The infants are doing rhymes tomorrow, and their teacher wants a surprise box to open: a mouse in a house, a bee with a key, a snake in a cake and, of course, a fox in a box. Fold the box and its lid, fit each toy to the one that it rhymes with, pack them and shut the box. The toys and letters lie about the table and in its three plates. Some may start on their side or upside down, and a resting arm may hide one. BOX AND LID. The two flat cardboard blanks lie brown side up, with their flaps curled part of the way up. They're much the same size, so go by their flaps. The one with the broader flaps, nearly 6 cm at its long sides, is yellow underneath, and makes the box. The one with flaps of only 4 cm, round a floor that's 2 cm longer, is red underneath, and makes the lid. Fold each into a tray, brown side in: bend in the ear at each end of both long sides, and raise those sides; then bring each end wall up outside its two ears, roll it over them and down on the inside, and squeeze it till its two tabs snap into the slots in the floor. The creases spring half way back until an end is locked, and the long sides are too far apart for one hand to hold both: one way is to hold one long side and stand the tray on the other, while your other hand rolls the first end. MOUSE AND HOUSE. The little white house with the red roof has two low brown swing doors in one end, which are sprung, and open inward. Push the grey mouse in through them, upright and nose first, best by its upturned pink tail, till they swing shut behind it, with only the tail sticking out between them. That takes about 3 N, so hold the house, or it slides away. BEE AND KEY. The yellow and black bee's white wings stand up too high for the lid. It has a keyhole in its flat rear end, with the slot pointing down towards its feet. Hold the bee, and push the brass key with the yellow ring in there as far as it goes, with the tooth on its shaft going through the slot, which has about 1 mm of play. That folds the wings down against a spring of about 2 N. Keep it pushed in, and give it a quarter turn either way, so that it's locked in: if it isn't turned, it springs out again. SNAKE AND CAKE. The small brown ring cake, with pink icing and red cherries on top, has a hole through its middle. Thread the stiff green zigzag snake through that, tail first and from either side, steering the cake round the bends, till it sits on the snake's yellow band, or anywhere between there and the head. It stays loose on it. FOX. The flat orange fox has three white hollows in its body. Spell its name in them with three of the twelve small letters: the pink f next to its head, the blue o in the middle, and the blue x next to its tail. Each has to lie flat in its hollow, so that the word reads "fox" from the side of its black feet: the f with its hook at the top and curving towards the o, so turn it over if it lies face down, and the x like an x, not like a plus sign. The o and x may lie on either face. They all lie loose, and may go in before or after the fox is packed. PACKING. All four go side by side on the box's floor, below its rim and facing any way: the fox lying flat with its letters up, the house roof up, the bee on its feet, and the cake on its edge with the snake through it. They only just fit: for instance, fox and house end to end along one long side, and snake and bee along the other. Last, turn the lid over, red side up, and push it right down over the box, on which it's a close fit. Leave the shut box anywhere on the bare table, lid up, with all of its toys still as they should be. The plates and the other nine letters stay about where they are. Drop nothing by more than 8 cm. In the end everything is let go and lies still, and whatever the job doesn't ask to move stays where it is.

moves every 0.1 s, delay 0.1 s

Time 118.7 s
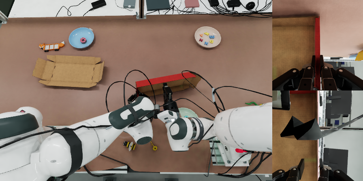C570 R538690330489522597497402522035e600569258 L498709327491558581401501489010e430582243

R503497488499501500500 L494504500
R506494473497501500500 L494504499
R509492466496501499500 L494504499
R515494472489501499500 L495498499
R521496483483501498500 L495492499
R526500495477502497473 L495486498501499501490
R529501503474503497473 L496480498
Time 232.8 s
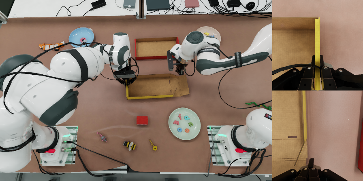C570 R567717365502600504497496600000e664596321 L480721339502588452400500496010e431589287

R488512476496499502500
R489507473497500501500
R489505471
R488503470
R488502470
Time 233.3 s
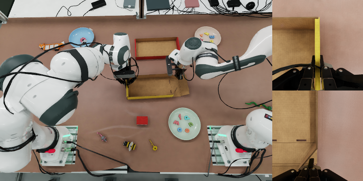C570 R565721359501600501496499600000e663597323 L480721339502588452400500496010e431589287

R488501470
R493479474499501501500
R499458478499502501500
R508458484496510503500
R519469487494517503500
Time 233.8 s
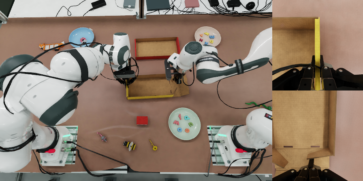C570 R561718350499600501496499600000e664596321 L480721339502588452400500496010e431589287

R524485489492522503500
R522495488490524505500
R517497487489524507500
R513497487489524508500
R511495487488525508500
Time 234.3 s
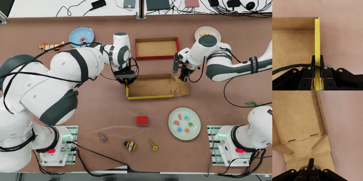C570 R570710349492600496524506597000e675593313 L480721339502588452400500496010e431589287

R509494486488525509500
R508493486488525509500
R507493486488525510500
R506493486488524511500
R506493486488524512500
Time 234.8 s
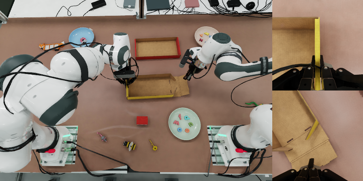C570 R577710348482598491552517584000e684593306 L480721339502588452400500496010e431589287

R505492486488525512500
R504491486488525512500
R504491486488525512500
R504491487488525513500
R504490488488524513500
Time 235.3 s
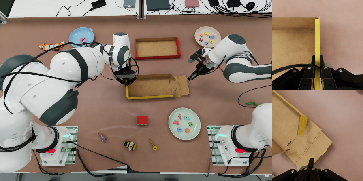C570 R583710347470595491573530562000e693594297 L480721339502588452400500496010e431589287

R504491488488524513500
R504491489488525513500
R503491489488525513500
R504492489488525513500
R504493490488524513500
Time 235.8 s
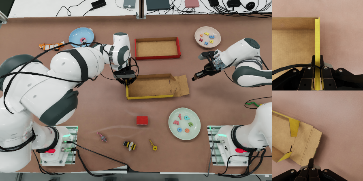C570 R589708346457590494585542533000e700596287 L480721339502588452400500496010e431589287

R502503490489523513500
R499512491490521512500
R493523492492514510500
R490528493494507506500
R487528496496503504500
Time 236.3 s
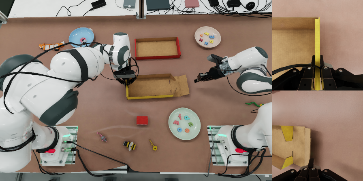C570 R592712344446584499584553506000e704598281 L480721339502588452400500496010e431589287

R486520498497501502500
R488518502
R491517504
R494518504
R495517504
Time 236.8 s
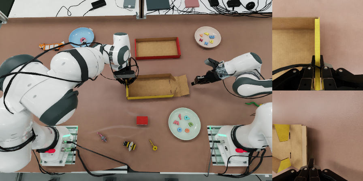C570 R590719342444583499583556503000e703600288 L480721339502588452400500496010e431589287

R496516504
R496515504
R496515503
R495515503
R496512503
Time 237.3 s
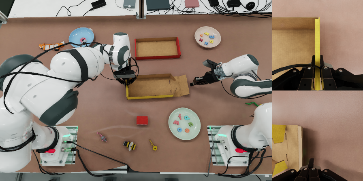C570 R589723342444583499582556503000e702601292 L480721339502588452400500496010e431589287

R496510503
R497507503
R497506503
R498506502
R497506502
R497505502
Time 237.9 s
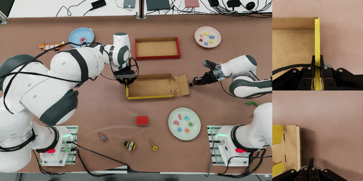C570 R589724343444583498583556503000e701602293 L480721339502588452400500496010e431589287

R497504502
R498502501
hold
hold
hold
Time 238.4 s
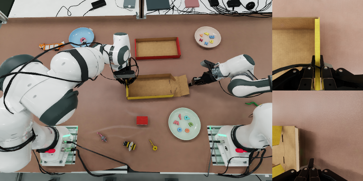C570 R588726343445583498583555503000e699602296 L480721339502588452400500496010e431589287

hold
R489499499
R478499498
R467499498500499502500
R462500498
R465496500500499502500
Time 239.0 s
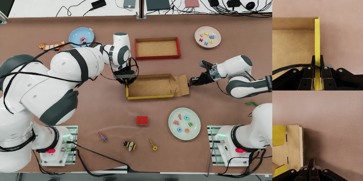C570 R584725343444583498583556503000e698602299 L480721339502588452400500496010e431589287

R470492502
R477487502501500502500
R481483502
R483479501501500503500
R482477501500500503500e501498497
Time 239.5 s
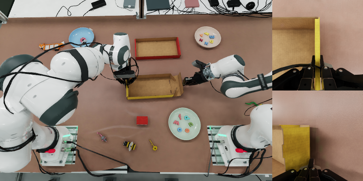C570 R572723342441581497581559503000e692603307 L480721339502588452400500496010e431589287

R484478499500500505532
R486481498499500506532
R488489497498501506540
R487494496498501505540
R481495496498501504530
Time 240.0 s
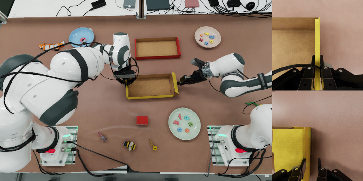C570 R568719343439579498579561505034e691602307 L480721339502588452400500496010e431589287

R476497495498501502517
R473499495498500500500
R473500497
R478501500500499493493
R483501502501500489493
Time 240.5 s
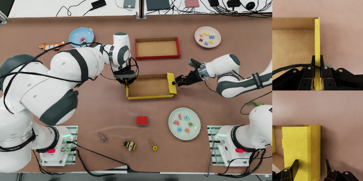C570 R561717341437577497577563503058e687603311 L480721339502588452400500496010e431589287

R487500503502500485494
R490500503503500483500
R491498504503500482500
R491498504502500482500
R495501504502500478494
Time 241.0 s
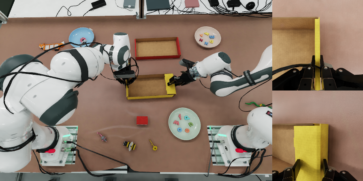C570 R553718341448585497585553503051e671594316 L480721339502588452400500496010e431589287

R497504504502500475493
R499507505503500472494
R499507504503500471500
R501505504503501474489
R503502504502501477489
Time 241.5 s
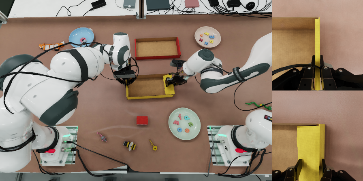C570 R552721341475597498597525505044e655586316 L480721339502588452400500496010e431589287

R506502505502501480490e473497502
R503501504501501482500e480505508
R504503503500501487488
R504505502499500493488
R505506501498500497490e512516514
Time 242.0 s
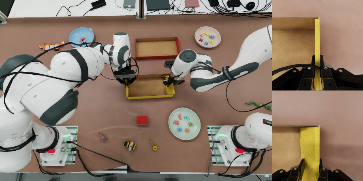C570 R554722342499600501600501504027e645583316 L480721339502588452400500496010e431589288

R503507501e517519516
R503508500
R502505499497501501500
R502503498
R502501498
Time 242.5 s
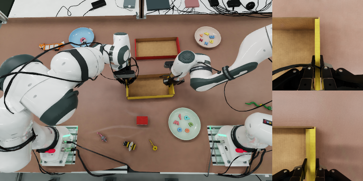C570 R556725342500600502600500504021e646586318 L480721339502588452400500496010e431589288

R501499498
R501499498
R501499498e510509506
R501499498
hold
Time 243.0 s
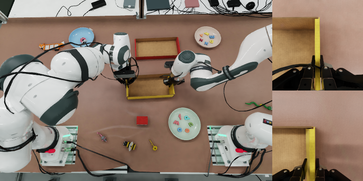C570 R556725342500600501600499504021e647587319 L480721339502588452400501496010e431589288

hold
hold
hold
hold
hold
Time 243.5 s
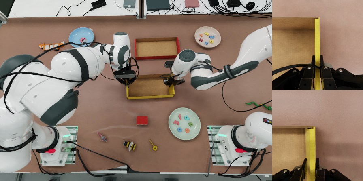C570 R556725342500600500600500503021e650589320 L480721339502588452400501496010e431590288

hold
R501500500500499499478
R501500500500499499478
R501500500500499499480
R497500500500499501490
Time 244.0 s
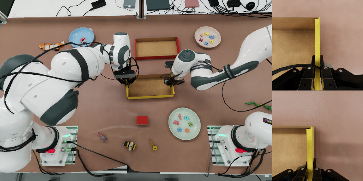C570 R557725342501600500600499503010e650589320 L480721339502588452400501496010e431590288

R497500500500499501490
R497500500500499501490
R497500500
R497500500
R497500500
R497500500
R497500500
R497500500
R497500500
R497500500
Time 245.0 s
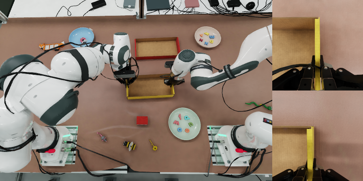C570 R557725342501600500600499504010e650589320 L480721339502588452400501496010e431590288

R497500500
R497500500
R497500500
R497500500
R497500500
R497500500
R497500500
R497500500
R497500500
R497500500 L499501500500500501519
R497500500 L499501500500500501519
R497500500 L499501500500500501519
R501500500 L500499500500500500510
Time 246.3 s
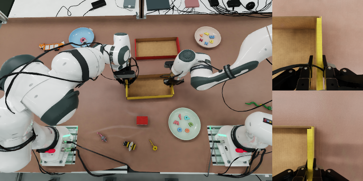C570 R555725342499600500600501505010e650589320 L480722339502588452400500496025e431590288

R505500501 L501494501
R506500502 L502491501
R506500502 L501491500
R506499502 L500492499
R506499501 L498493497
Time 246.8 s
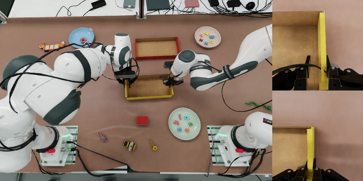C570 R555725341499600500600501506010e649589320 L480723340501588452400500496030e432591288

R506499501 L498493497
R505499501 L498494496
R505499500 L497496496
R504499500 L497498495
R503499499 L496499496
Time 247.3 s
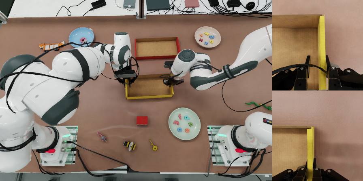C570 R555725342499600499600501505010e649589320 L481722340502588452400501496030e431590288

R503499499 L497500497
R502499499 L499500498
R502499499 L500501499
L500501500
hold
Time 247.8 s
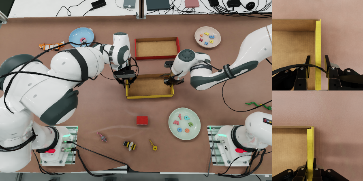C570 R556725342500600499600500504010e649589320 L480721339503587451400500496030e431589288

R499499498
R499499498
R499499498
R499499498
R498500498
R498500499
hold
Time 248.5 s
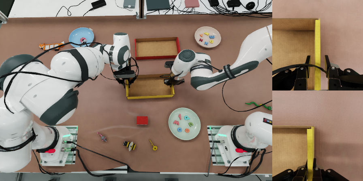C570 R556725342501600499600499504010e649589320 L480721339502587451400500496030e431589288

hold
hold
R499500501500500500520 L499487508
R499500501500500500520 L499474516
R499500501500500500520 L499469518
R499482501500500500509e512499497 L494458520
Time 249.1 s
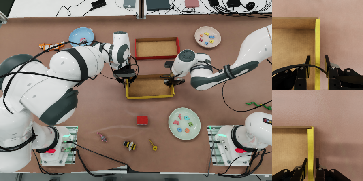C570 R556725342501600499600499504025e650588319 L480719340503587451400501495030e430589288

R498465501e518492489 L489452520
R502450499 L477445514501500502540
R508445497 L468441508501499502540
R520445491 L461439502500499502540
R529446486 L456438496500498502536
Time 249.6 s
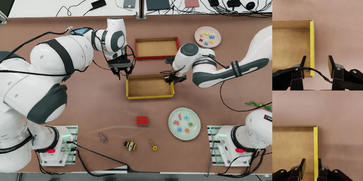C570 R555710341500600500600500502029e655585315 L474702347502588452400501497050e424582287

R529457486 L467456493500498501524
R525468489 L480474492500498501512
R518479492 L491490492
R512485494 L496500494500499504500e491495501
R508487495 L497503498501499504500e494498503
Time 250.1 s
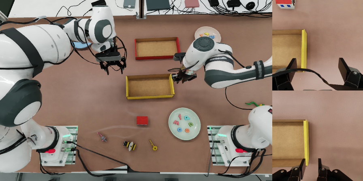C570 R563695337502600501600498502029e666579303 L465688346505587451400503497080e413574284

R505487496498498502500 L499501500501499503500
R504487497498498502500 L499498503
R504487497498498502500 L498496504
R504487497498498502500 L499496504
R503488496497498503500 L500498502
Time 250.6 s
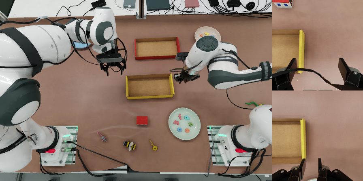C570 R566692336503600502600497502029e668578300 L464689345502587452400500496080e412573284

R501490497497498503500
R500493497497498504500e514508501
R499494498497497504500 L500502499
R498494498497497504500 L500502499
R497494498497498504500 L499502500
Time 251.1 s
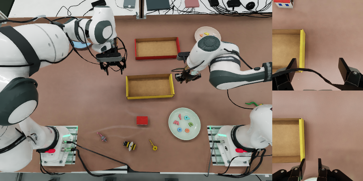C570 R567691335504600503600496502029e669577299 L465688345503588452400501496080e411573284

R497494498497498504500
R497495499497498503500
R498496499498499503500
R499497499
hold
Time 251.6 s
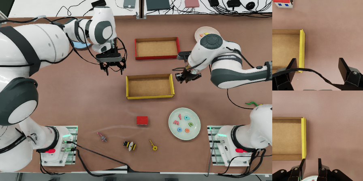C570 R566690335500600501600500504029e671578299 L465688345503588452400501496080e411573284

hold
hold
hold
R500501502
R500501502
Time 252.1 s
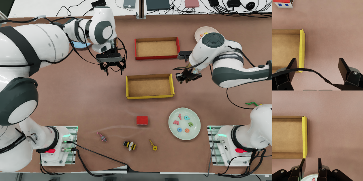C570 R566689334499600499600501504029e673580300 L464688345503588452400501496080e411573284

R500501502
R500501502
R500501502
R500501502 L500499502501500501500e501500499
R500501502 L499493508503499501500e499498498
R500501502 L498485516505497500500e496496495
R500501502 L497473525508495500500e492493492
R500501502 L495459534511492500500e486489489
R500501502 L493445540513490499500e480485486
L490434545515488498500e473483484
